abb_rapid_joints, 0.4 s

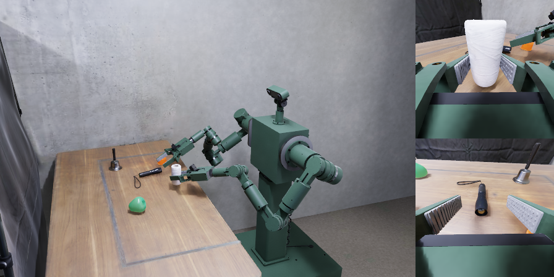R joints 143 -80 41 111 4 -90 -134, 661 -250 56, 89 14 -44, 15 -99 0, 85. L joints -119 -97 145 -109 -1 58 -20, 632 -37 70, 65 -71 -28, -73 -68 0, 52. Torso joints 0. Base. Camera 1086 1633 906, -33 -88 -34, -93 35 0
T_ROB_R: MoveAbsJ [143.3,-80.1,41.3,110.7,4.0,-90.5,-134.1], vmax, fine, tool0;
T_ROB_R: g_MoveTo 84.9;
T_ROB_L: MoveAbsJ [-119.3,-96.7,145.1,-108.6,-0.5,58.3,-20.5], vmax, fine, tool0;
T_ROB_L: g_MoveTo 51.8;
Set_torso [0.0];
Set_base [0.0,0.0,0.0];

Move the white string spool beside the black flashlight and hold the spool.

T_ROB_L: MoveAbsJ [-122.2,-103.6,138.8,-96.6,-2.7,53.8,-12.9], vmax, fine, tool0;
T_ROB_L: g_MoveTo 41.5;
Set_base [0.0,-0.1,0.0];
